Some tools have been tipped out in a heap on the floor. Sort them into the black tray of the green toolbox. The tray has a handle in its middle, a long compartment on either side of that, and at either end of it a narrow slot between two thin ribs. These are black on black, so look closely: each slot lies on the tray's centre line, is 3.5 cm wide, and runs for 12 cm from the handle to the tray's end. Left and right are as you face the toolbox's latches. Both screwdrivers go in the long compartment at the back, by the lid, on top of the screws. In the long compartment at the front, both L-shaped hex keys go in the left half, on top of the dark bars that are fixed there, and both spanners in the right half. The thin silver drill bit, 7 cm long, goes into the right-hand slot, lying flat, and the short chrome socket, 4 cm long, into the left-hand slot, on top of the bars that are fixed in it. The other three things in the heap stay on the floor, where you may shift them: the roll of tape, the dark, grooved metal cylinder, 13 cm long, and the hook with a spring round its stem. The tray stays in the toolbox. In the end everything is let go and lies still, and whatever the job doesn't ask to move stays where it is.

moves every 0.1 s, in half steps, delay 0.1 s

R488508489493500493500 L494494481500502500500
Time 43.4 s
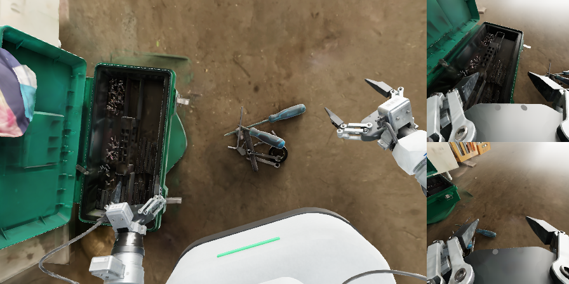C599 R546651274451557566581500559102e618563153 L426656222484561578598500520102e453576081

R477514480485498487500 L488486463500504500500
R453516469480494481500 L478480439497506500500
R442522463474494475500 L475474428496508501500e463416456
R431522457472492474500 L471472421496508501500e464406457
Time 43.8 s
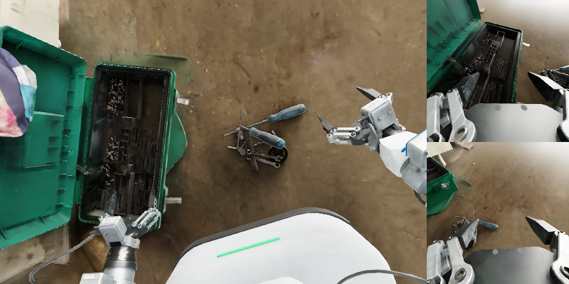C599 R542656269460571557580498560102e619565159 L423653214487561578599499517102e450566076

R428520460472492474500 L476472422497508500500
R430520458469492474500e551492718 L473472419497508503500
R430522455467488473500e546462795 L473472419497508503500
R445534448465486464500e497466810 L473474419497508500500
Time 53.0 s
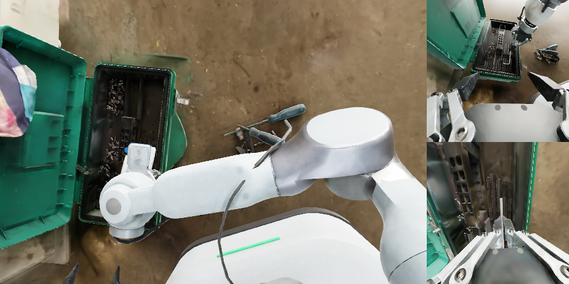C599 R423676223470595504595530488004e533596240 L410638174498564577600500502102e446523066

hold
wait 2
R501500501500500500514
R500500500500500500507
R500500500
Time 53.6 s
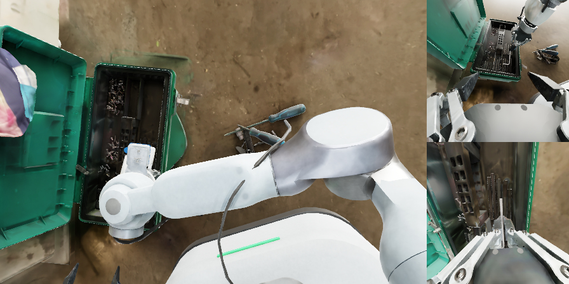C599 R423675223470595504595530488009e533596240 L410638174498564577600500502102e446523066

R503498500
R507478499
R514456498
R514428498
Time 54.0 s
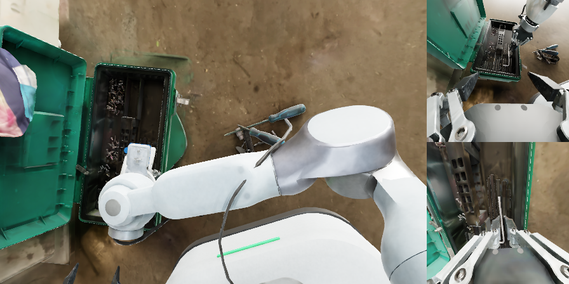C599 R424673223470595504595530488011e534595242 L410638174498564577600500502102e446523066

R514410498
R549426510504484499500e533456557
R590450522507468493500e560444570
R623484535511460488500
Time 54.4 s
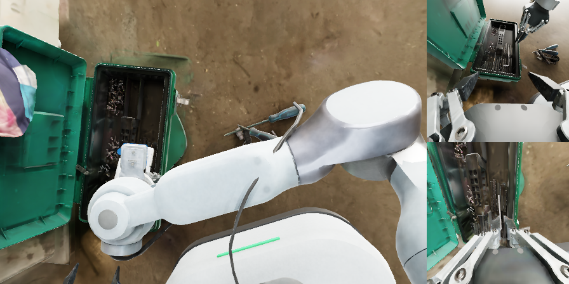C599 R432659224472596503596529495011e540589249 L410638174498564577600500502102e446523066

R624498530511456488500
R629510529509456486500
R626512529508456488500
R623522529508454488500
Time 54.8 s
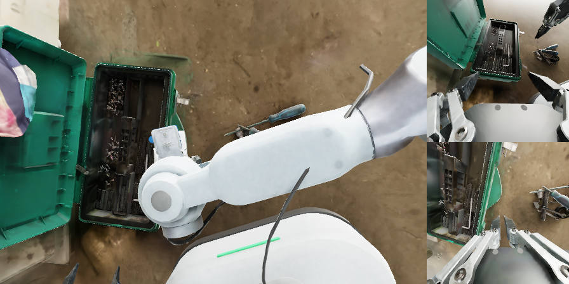C599 R458660232480598503594519527011e558578259 L410638174498564577600500502102e446523066

R623532529508452488500
R620544529506452486500
R620554529504452486500
R615566528504452486500
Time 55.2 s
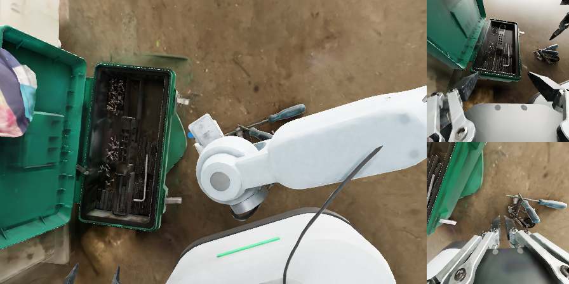C599 R482667238488599501580509559011e575568262 L410638174498564577600500502102e446523066

R615576531504452486500
R605582527502454487500
R601586528502456487500
R580570520501466489500e489474518
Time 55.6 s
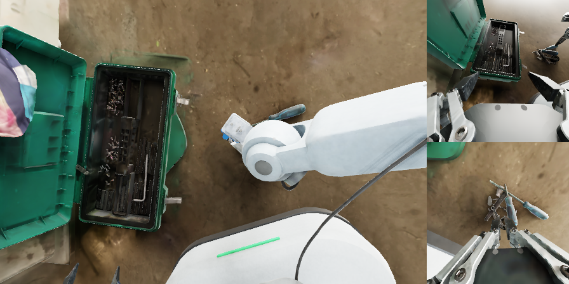C599 R503683243495600501554502584011e583563261 L410638174498564577600500502102e446523066

R563554516499476490500e476472524
R530526516502486496500
R514508509
hold
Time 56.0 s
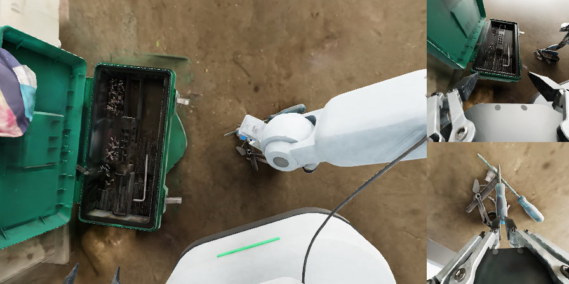C599 R513692246500600500542500591011e581559264 L410638174498564577600500502102e446523066

hold
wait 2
R493508504500500500534
R487516506500500500534
R487532506500500500525e454502517
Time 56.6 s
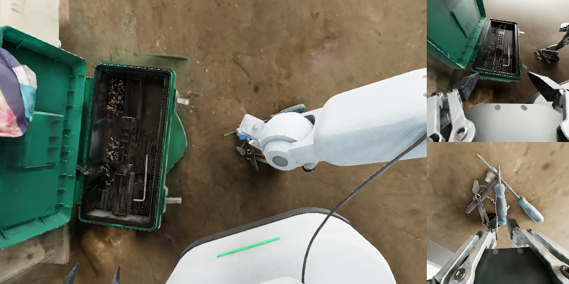C599 R512692246500600500541500591028e580559264 L410638174498564577600500502102e446523066

R491542505500500500508e447502519
R501538507
R505534506
R503526500e466500510
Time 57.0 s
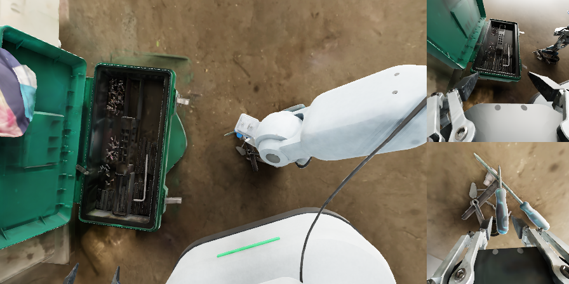C599 R510698247499600500541500591044e573560267 L410638174498564577600500502102e446523066

R501520499e461492514
R501510504
R503504503
hold
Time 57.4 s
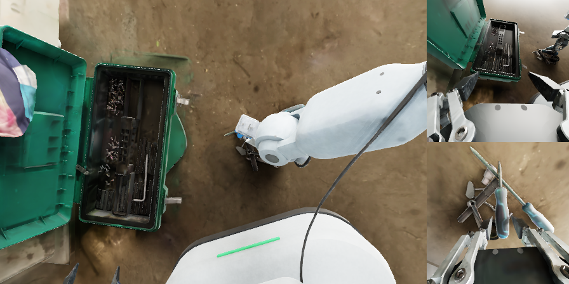C599 R510702247499600500541500591044e568560268 L410638174498564577600500502102e446523066

hold
hold
R500500500500500500472
R500500500500500500472
R500500500500500500480
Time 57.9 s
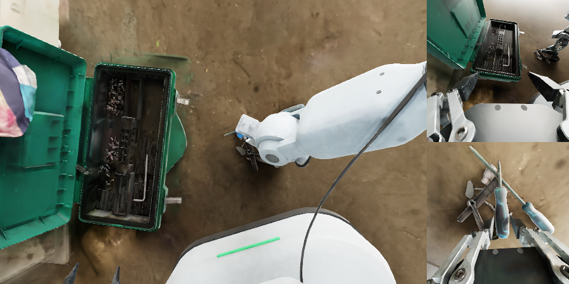C599 R510703247500600500541500591034e568560268 L410638174498564577600500502102e446523066

R500500500500500500486
R500500500500500500486
R500500500500500500486
R497476500
R496454498500502500490
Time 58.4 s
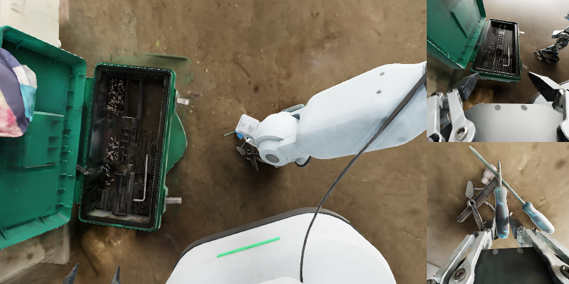C599 R510702247500600500541500591031e568559268 L410638174498564577600500502102e446523066

R482436489501512501490
R470430479500520503490e504468510
R440434460497536508490e494490505
R420442454500550508490
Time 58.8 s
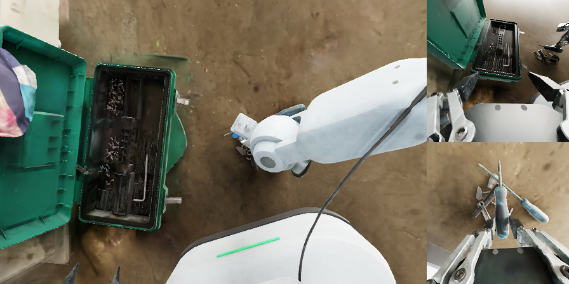C599 R506690244499600500553500585031e570555269 L410638174498564577600500502102e446523066

R410450439497558511490
R407456433494560511490
R412460439495560510490
R412460439494556511490e482568468
